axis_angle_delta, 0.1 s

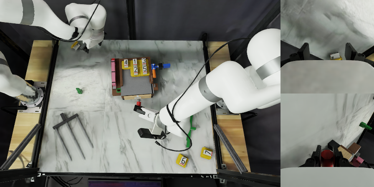R -70 -51 55, 44 66 -61, -7 70 71, 21. L 258 202 115, 12 30 -95, -67 72 14, 74. Camera -317 -66 991, 33 1 -94, 1 -100 0

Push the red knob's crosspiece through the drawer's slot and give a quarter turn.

right position: 0.0 0.0 0.0; gripper: 0.0
left position: 2.9 5.3 -1.9; rotation: 0.39 -0.73 0.56 9.8; gripper: 7.6
